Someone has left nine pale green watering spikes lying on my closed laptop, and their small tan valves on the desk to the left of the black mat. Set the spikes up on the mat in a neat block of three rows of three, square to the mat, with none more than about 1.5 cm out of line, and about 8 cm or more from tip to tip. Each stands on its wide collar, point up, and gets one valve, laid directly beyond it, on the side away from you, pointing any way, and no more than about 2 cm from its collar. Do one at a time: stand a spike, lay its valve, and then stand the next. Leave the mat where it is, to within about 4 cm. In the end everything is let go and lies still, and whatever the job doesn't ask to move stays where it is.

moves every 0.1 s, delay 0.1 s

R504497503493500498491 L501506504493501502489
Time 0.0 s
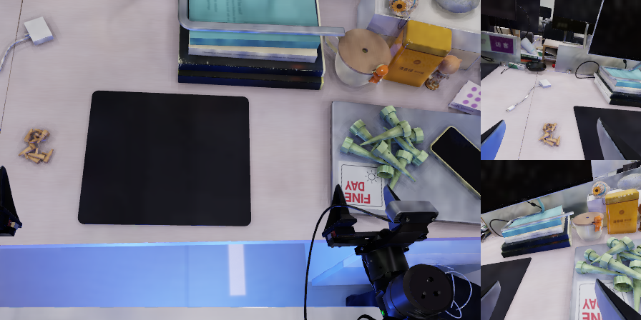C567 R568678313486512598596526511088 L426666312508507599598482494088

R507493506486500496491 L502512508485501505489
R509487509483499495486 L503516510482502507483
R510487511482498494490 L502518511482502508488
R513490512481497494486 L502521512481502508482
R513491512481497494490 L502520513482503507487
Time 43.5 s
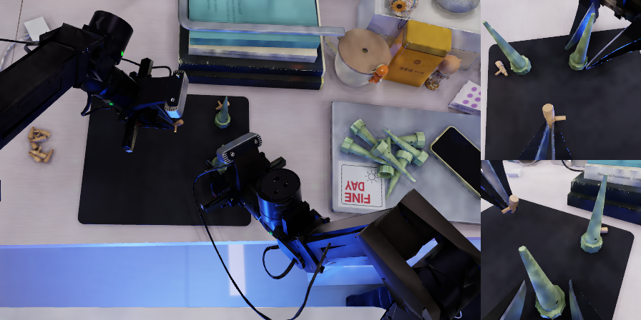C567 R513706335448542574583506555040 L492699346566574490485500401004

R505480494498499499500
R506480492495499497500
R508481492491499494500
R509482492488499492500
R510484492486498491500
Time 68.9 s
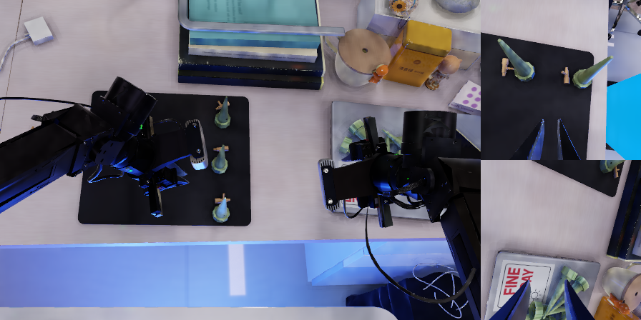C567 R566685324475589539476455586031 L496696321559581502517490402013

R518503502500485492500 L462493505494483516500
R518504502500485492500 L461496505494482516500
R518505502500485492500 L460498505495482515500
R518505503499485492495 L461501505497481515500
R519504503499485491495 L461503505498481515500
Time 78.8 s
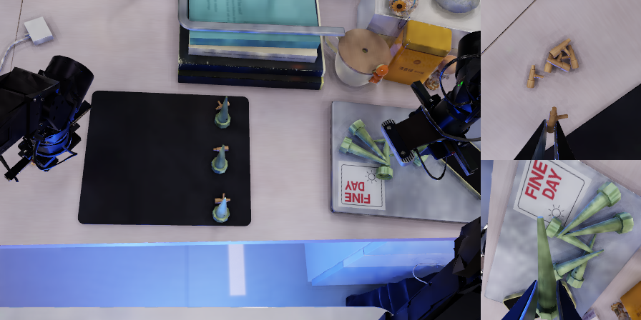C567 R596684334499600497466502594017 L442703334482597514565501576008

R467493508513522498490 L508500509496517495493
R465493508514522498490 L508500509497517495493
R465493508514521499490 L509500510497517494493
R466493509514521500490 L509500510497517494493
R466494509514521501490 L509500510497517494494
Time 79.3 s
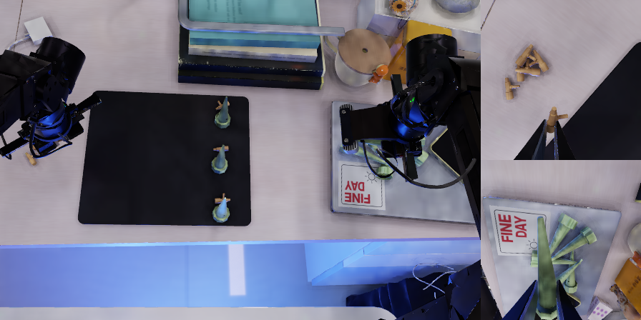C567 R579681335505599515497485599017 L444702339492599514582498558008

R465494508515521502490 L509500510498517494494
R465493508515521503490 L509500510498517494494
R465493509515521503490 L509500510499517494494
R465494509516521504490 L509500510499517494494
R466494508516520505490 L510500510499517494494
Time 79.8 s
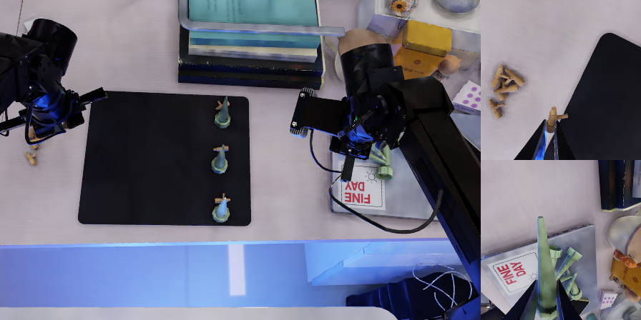C567 R562679337511594532526466590017 L447701344503599513593493536008

R466493509516520506490 L510500510499517494494
R465493509517520506490 L510500510500517493494
R464494509517519507490 L509500511500517493494
R465496509517519508490 L509500511501517493494
R465495509517519508490 L510500510501517494494
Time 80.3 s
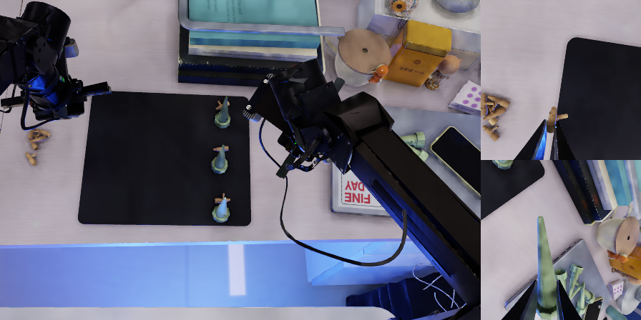C567 R545677339516585549552450569017 L449700350513598511598485512008

R465495509517518509490 L511500510501517493494
R464494509518517510490 L510500511502517493494
R464493509519517511490 L510500510502517493494
R464493509519516511490 L510499511503517493494
R464494509519516512490 L510499511503517492494
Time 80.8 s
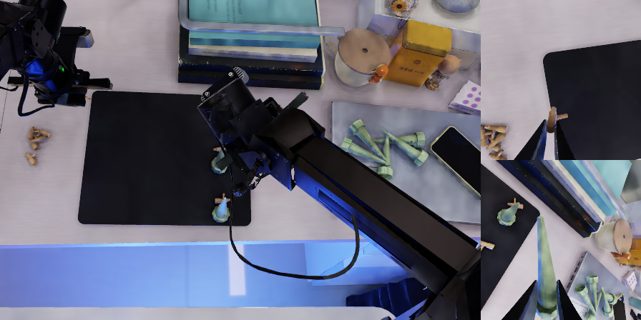C567 R528677341521574564572444541017 L452699355523597510597479486008

R464494509519516512490 L510500511503517492494
R464494508519515513490 L511500510503517492494
R465494508519514513490 L511500510504517492494
R465494508519513514490 L511499510504516492494
R464494507520513514490 L511499511504516492494
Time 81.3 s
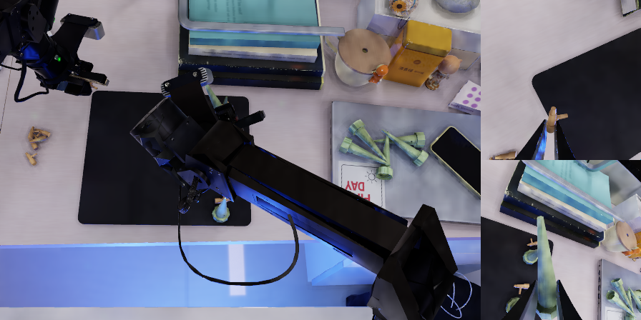C567 R511678343525560576586450511017 L454699361533594509588472462008

R464494507520512514490 L511499511505516492494
R465494507520511515490 L511499510505516492494
R467498509520510515490 L511499510505516492494
R468502510520510515490 L511499510505516491494
R476511512520509516490 L511500510506516491494
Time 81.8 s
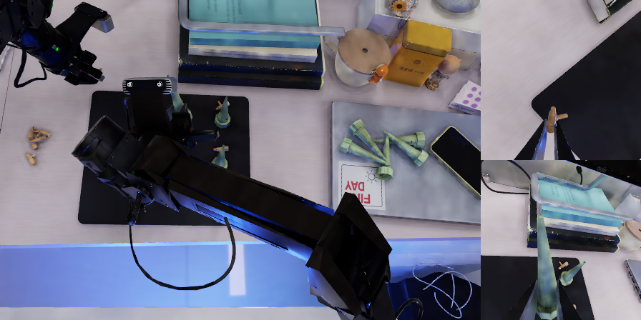C567 R494680346528543586594468485017 L456699367542590507575470441008

R483517514520508516490 L511499510506516491494
R492520516520508516490 L511499509507515491494
R499522516518507515490 L511499507507515491494
R503523516513504511490 L510498507507515491494
R503524516507502506490 L510498507507515491494
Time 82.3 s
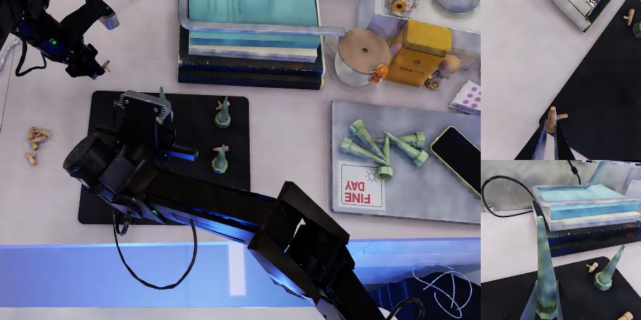C567 R489693352530527592595493471017 L459699372551586506557471423007

R502524513504501503490 L509498505507515490494
R501524508502501502490 L509498504508515490494
R499518504 L508498501505510492494
R498512502 L507498500502505494494
R498504502502500502524 L507498499500502495494
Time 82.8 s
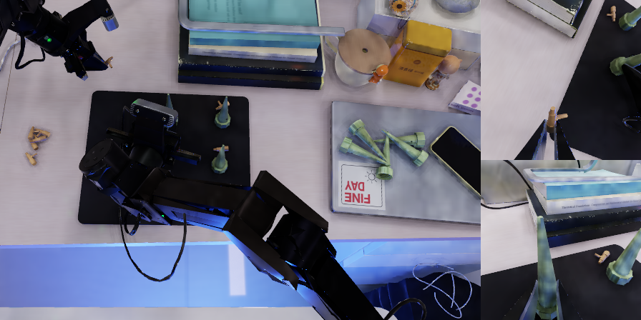C567 R490705356531525592595496469017 L460699375558581504540476411007

R498499501502500502524 L506498499500501496494
R499497501502500502517 L506499499500501496494
R499497501 L506498500500501496494
R499497501 L505497501501501497494
R499497501 L503499500
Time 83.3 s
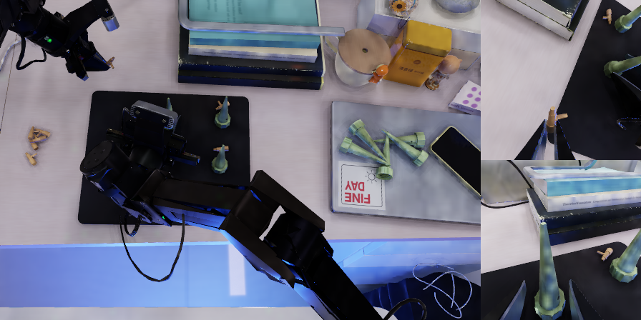C567 R490706356531524592595497469040 L461699374560580503538475411007

R500498500
R499491497
R498485494 L501498501
R497476491498500501500
R498471490496500502500
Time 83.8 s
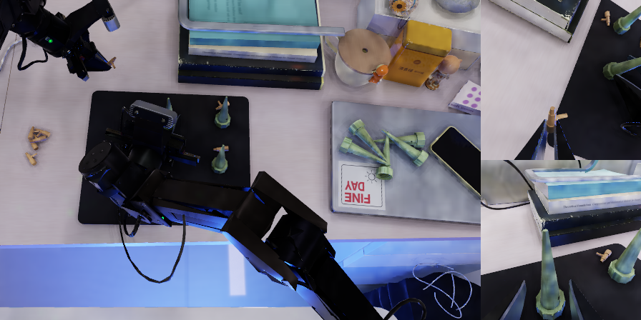C567 R490704355530524592595497469040 L461699375561579503538475411007

R500468491493500504500
R501469491489500505500
R503470491487500505500
R505473492487500504500
R506477494489500503500
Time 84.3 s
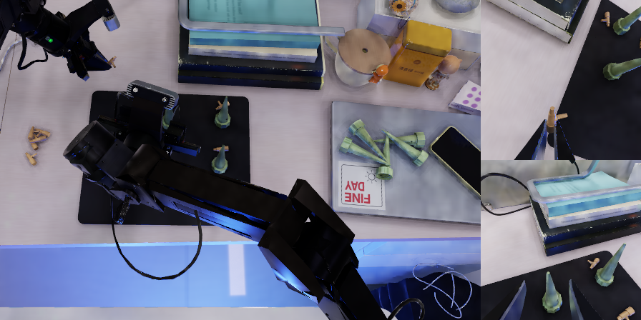C567 R489689352529538588595498470040 L461699375561579504538475411007

R505487496493500502500
R505489496494500502500
R504488497494500502500
R504484498495501502500
R503486498496501502500
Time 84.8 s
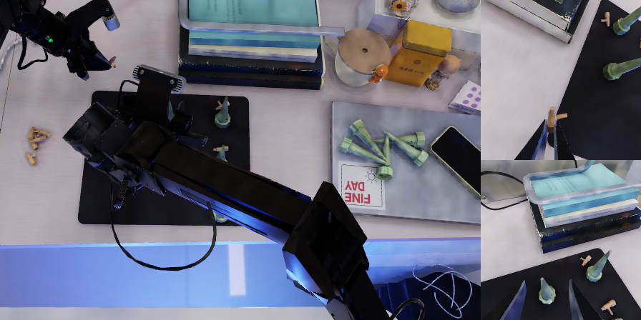C567 R491682351528549583595497470040 L461698375561579504538475411007

R503490497496500502500
R503491498497500502500
R503489499497500502500
R502488498497500502500
R502490498497500502500
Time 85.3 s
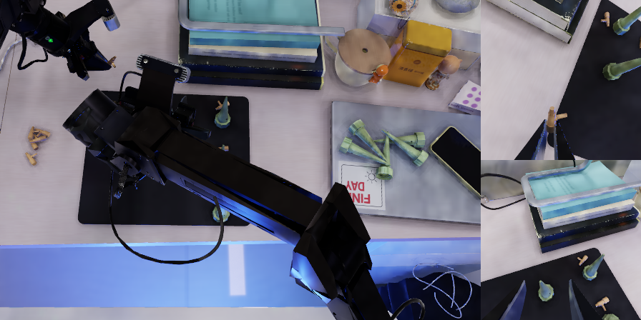C567 R492679350527554580595497470040 L461698375561579504538475411007

R501494498
R501496499
R501496499
R501496499
R501496499
R500497499
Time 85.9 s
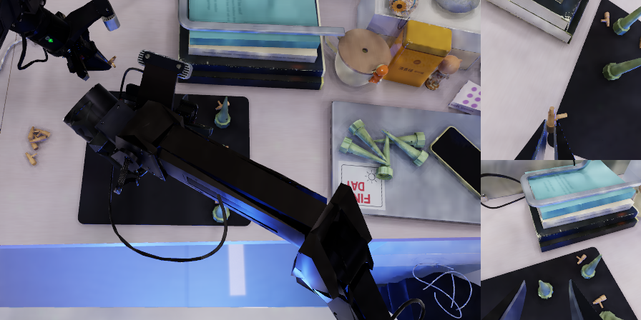C567 R493677350527555579595497470040 L461698375561579504538475411007

hold
hold
hold
R510494500499504507500 L507503496
R519489500497508514500 L515506491500501500494
R528486500496510518500 L524508489
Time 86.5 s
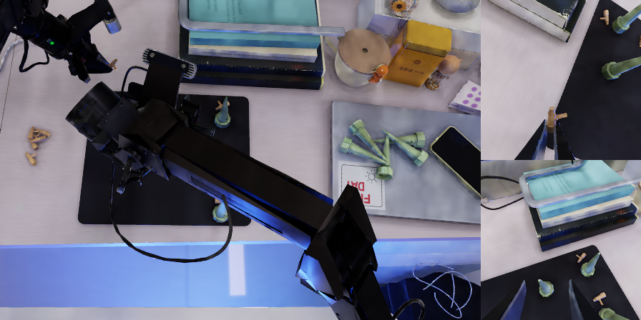C567 R494675350525558578594503467040 L463700373561579502537474411007

R531489499495511519500 L528507489502501500494
R531493499495511518500 L529508489
R530495498494511518500 L528509489
R531498498494512517500 L526510490502500501494
R532499498494513517500 L525510492
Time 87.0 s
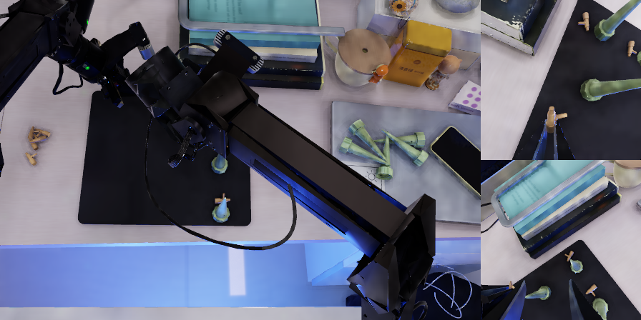C567 R510668350520570569582527449040 L477706365562579500534473410007

R532502498493513516500 L521511495
R532503499493513516500 L517510499
R532506498493513516500 L510507502
R531508498493513516500 L505506504
R530510498492514515500 L501504504501498501514
